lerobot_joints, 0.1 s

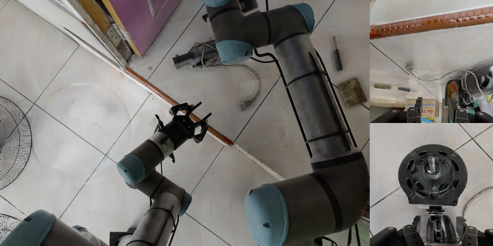R joints 105 -40 49 -99 -105 267, 772 -34 303, 8 -24 -97, -95 -31 0, 57. L joints 57 -65 138 -224 -103 7, 514 54 311, 59 -66 -47, 74 67 -1, 43. Camera 412 106 1130, 8 1 -100, 1 -100 -1
{"right_j1.pos": 104.8, "right_j2.pos": -40.3, "right_j3.pos": 48.5, "right_j4.pos": -99.1, "right_j5.pos": -104.8, "right_j6.pos": 266.6, "right_grip.pos": 65, "left_j1.pos": 56.6, "left_j2.pos": -65.3, "left_j3.pos": 138.3, "left_j4.pos": -224.2, "left_j5.pos": -103.4, "left_j6.pos": 7.2, "left_grip.pos": 49}

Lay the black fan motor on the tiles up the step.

{"right_j1.pos": 105.2, "right_j2.pos": -39.9, "right_j3.pos": 37.8, "right_j4.pos": -88.7, "right_j5.pos": -104.8, "right_j6.pos": 266.8, "right_grip.pos": 65, "left_j1.pos": 56.6, "left_j2.pos": -65.3, "left_j3.pos": 138.3, "left_j4.pos": -224.2, "left_j5.pos": -103.4, "left_j6.pos": 7.2, "left_grip.pos": 49}
